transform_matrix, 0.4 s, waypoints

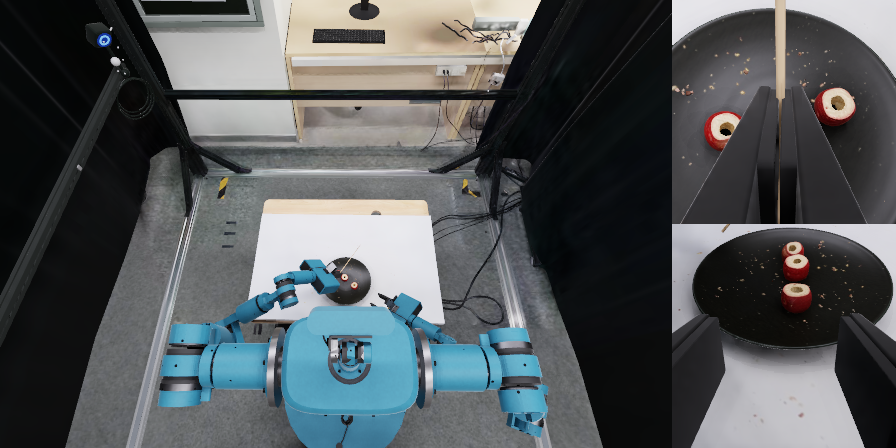R 280 -121 98, 57 69 -45, 77 -64 0, 42. L 385 29 104, 33 -62 -71, -80 -58 14, 1. Camera -99 18 1387, 49 2 -87, 1 -100 -1
right matrix: 0.288 0.772 0.566 0.280 0.349 -0.635 0.689 -0.121 0.892 0.000 -0.452 0.098; gripper: 0.042
left matrix: 0.504 -0.800 0.326 0.385 -0.525 -0.583 -0.620 0.029 0.686 0.141 -0.714 0.104; gripper: 0.001

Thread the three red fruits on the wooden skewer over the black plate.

right matrix: 0.360 0.770 0.527 0.322 0.422 -0.638 0.644 -0.082 0.832 -0.009 -0.555 0.084; gripper: 0.041
left matrix: 0.177 -0.922 0.343 0.425 -0.233 -0.378 -0.896 0.058 0.956 0.078 -0.282 0.111; gripper: 0.000
